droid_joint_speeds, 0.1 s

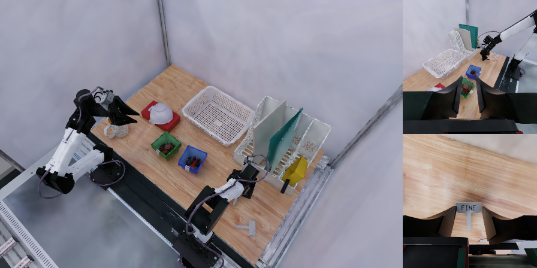R joints -3 88 44 -19 -9 -15, 310 -300 34, 45 14 -88, 26 -96 -2, 65. L joints 16 28 46 -16 70 -1, 174 185 353, 58 -82 0, -82 -58 -1, 30. Camera -169 -454 1235, 43 35 -84, 63 -78 0

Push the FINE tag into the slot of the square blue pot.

[0.01, 0.02, 0.02, -0.03, 0.00, 0.00, 0.71, 0.00, 0.00, 0.00, 0.00, 0.00, 0.00, 0.65]
